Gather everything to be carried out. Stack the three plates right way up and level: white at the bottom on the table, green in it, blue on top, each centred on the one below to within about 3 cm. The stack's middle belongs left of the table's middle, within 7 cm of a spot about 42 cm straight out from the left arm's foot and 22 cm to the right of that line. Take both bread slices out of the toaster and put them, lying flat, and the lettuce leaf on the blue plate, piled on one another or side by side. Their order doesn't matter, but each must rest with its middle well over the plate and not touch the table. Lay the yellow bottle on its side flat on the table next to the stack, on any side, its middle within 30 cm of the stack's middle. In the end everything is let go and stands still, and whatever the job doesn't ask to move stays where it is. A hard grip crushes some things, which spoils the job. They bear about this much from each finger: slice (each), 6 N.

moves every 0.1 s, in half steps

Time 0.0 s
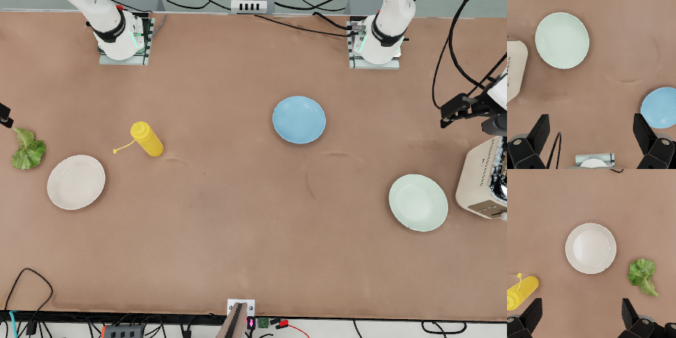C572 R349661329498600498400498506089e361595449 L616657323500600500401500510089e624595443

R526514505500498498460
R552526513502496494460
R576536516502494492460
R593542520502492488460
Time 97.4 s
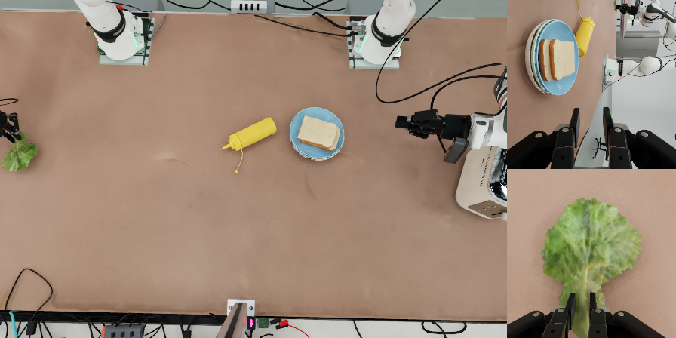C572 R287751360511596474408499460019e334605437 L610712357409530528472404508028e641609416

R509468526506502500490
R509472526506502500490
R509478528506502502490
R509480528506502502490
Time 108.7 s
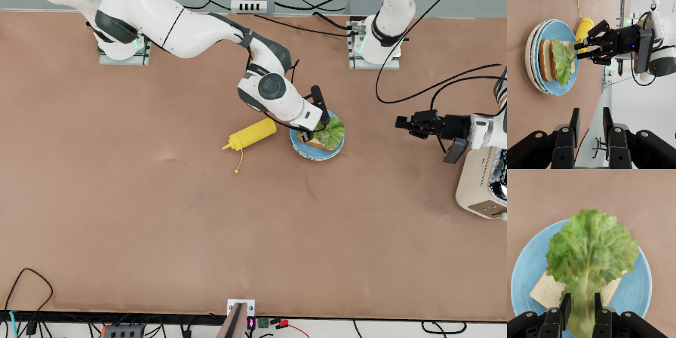C572 R549743363543590509521500402037e420652413 L610713357409529528472404508028e641609415

R506496506500496498532
R500456504502498498519
R494414502502500500506
R474396503
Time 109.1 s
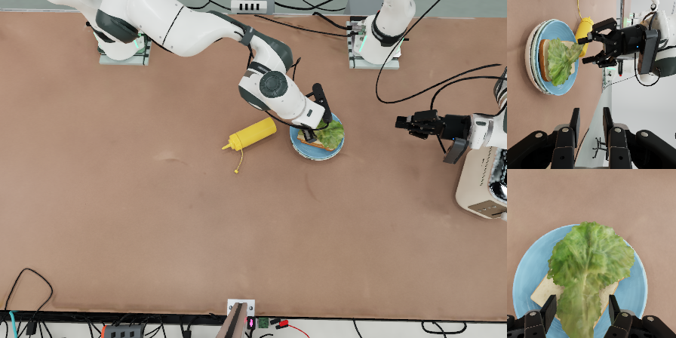C572 R550739362544590509523499403062e420651413 L610713357409529528472404508028e641609415

R450390507
R410396512
R374408517506500502500
R349416524506500504500
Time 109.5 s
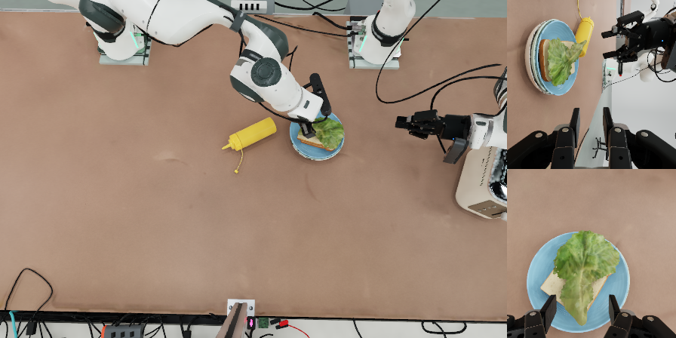C572 R544724360545589509523498403062e414640413 L610713357409529528472404508028e641609415

R371442529506500504500
R367444533
R391458537
R407466534
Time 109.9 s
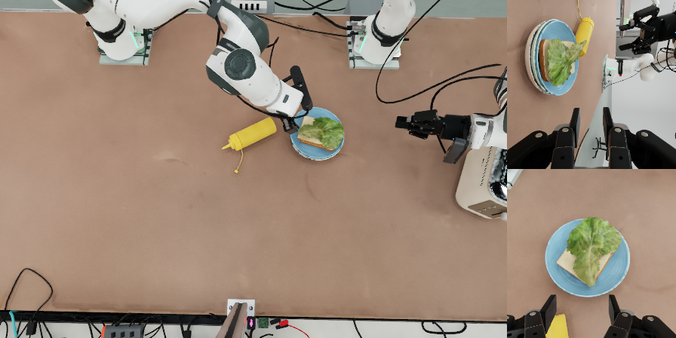C572 R530715360543589511524500403062e403627414 L610713357409529528472404508028e641609415

R429480530
R449490527
R463498527
R473500525
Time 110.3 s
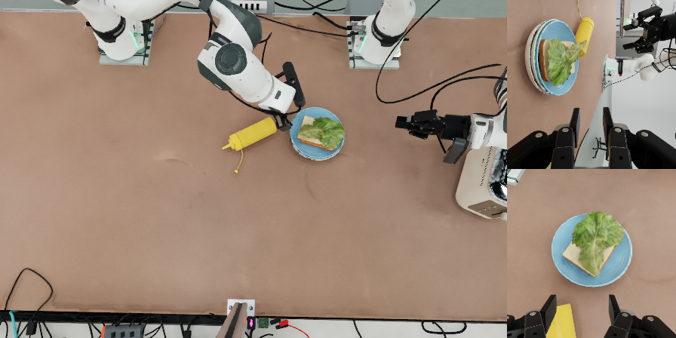C572 R526713360543590510524500403062e399623416 L610713357409529528472404508028e641609415

R475498523
R470500521
R471508523
R477518525
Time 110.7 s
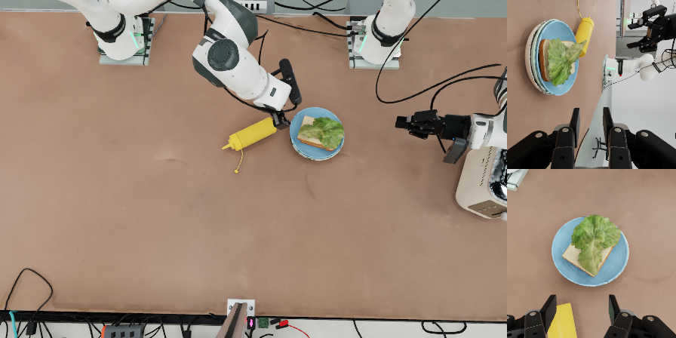C572 R523710361545589509522499402062e397620417 L610713357409529528472404508028e641609415

R487524524
R496524518
R502516508
R504506500
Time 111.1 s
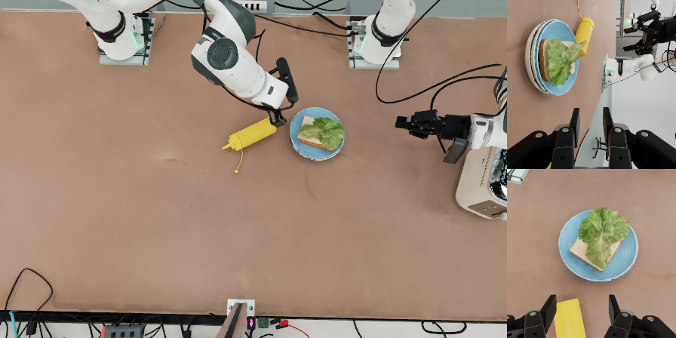C572 R521713364543590511523500403062e397619418 L610713357409529528472404508028e641609415

R506500496
R508498494
R506498494
R506498494
R506498494
R506498494
R506500496
R506502498
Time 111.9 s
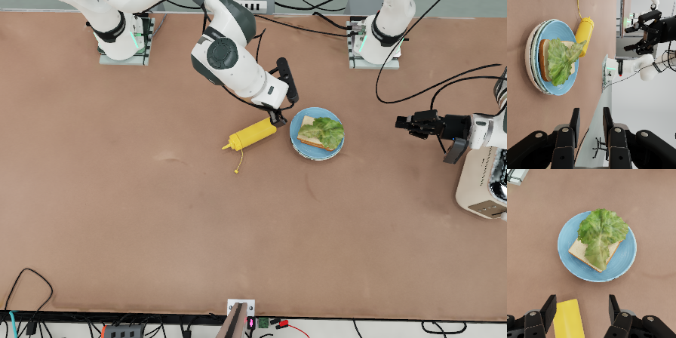C572 R522712363543590510523500403062e397619418 L610713357409529528472404508028e641609415

R504504500
R504504500
R504506500
R504504500
R502504500
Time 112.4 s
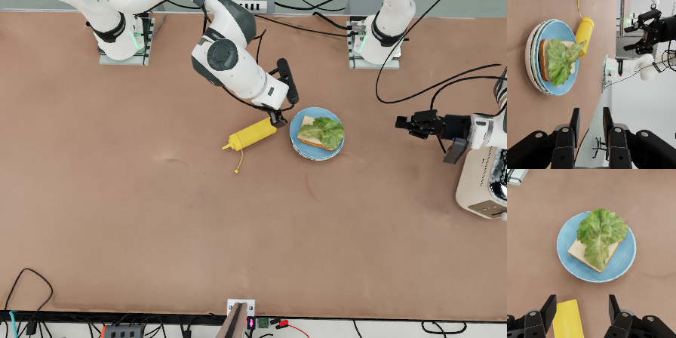C572 R522713363543589510523500403062e397619417 L610713357409529528472404508028e641609415

hold
hold
hold
hold
